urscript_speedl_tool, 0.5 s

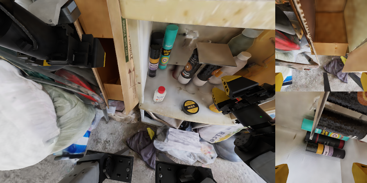R 275 270 166, -25 5 97, 32 95 3, 74. L -158 152 182, 6 89 46, 99 -1 -11, 93. Camera 454, -5 87 49, 100 6 0

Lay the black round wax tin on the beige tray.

speedl(in_tool([-0.082, 0.062, -0.038, -0.06, -0.11, -0.66]), a=5) # right
rq_move(0) # right
speedl(in_tool([0.000, 0.000, 0.000, 0.00, 0.00, 0.00]), a=5) # left
rq_move(0) # left
